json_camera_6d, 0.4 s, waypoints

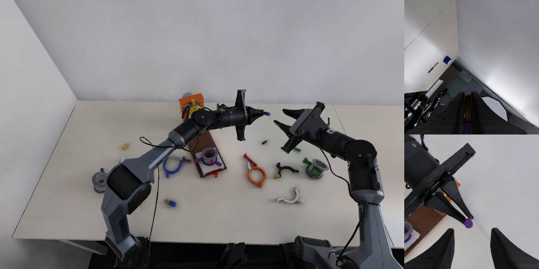R 238 -49 671, -55 -44 71, 62 -78 0, 35. L 187 -73 753, 89 -16 42, -4 -96 -28, 5. Camera 929, 0 -57 -82
{"right": {"position": [0.238, -0.049, 0.671], "rotation": [-0.557, -0.447, -0.700, 0.624, -0.781, 0.001], "gripper": 0.035}, "left": {"position": [0.187, -0.073, 0.753], "rotation": [-0.446, -0.233, 0.864, -0.043, -0.959, -0.281], "gripper": 0.005}}

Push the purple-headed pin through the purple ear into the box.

{"right": {"position": [0.237, -0.049, 0.671], "rotation": [-0.560, -0.448, -0.697, 0.623, -0.782, 0.002], "gripper": 0.034}, "left": {"position": [0.186, -0.083, 0.739], "rotation": [-0.430, -0.241, 0.870, -0.075, -0.951, -0.301], "gripper": 0.000}}
